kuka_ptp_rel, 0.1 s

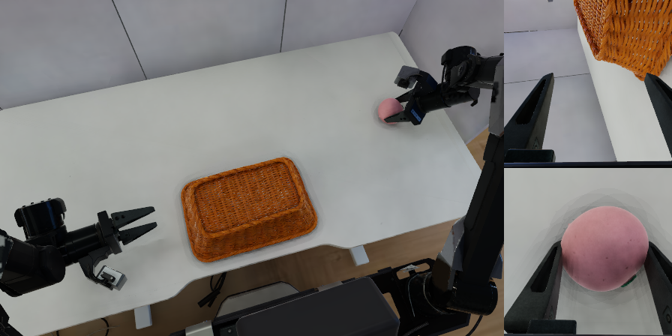R joints -27 142 -92 30 33 -69, 440 -458 25, 40 41 -82, 71 -70 0, 63. L joints 3 119 -26 -33 -76 148, 283 187 117, 18 -96 -20, -4 20 -98, 79. Camera 47 39 757, 41 -11 -91, -27 -96 0

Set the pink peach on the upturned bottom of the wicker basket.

R: GRIP(44.1)
L: GRIP(80.0)
